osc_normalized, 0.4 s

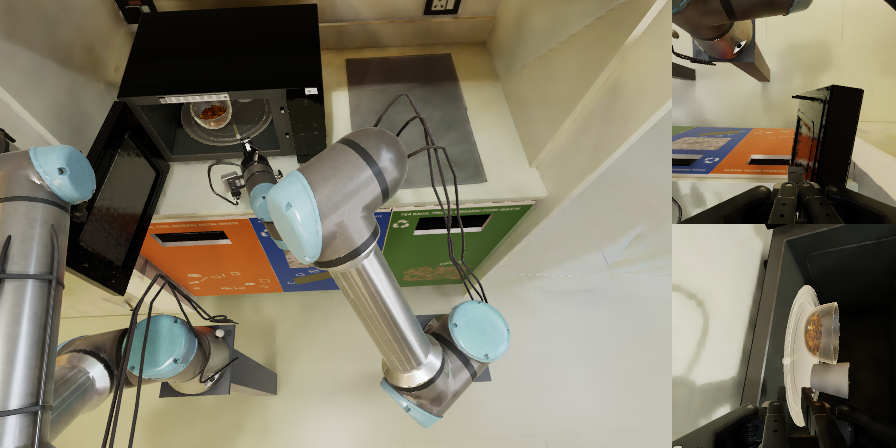R 547 194 116, 87 29 -40, 38 13 91, 18. L 249 476 290, 8 0 -100, -2 100 0, 0. Camera -131 -36 921, 47 -1 -88, -4 -100 -2

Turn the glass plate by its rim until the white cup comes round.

[0.261, 0.139, -0.094, -0.003, 0.023, 0.060, 0.57, 0.000, 0.000, 0.000, 0.000, 0.000, 0.000, 1.00]
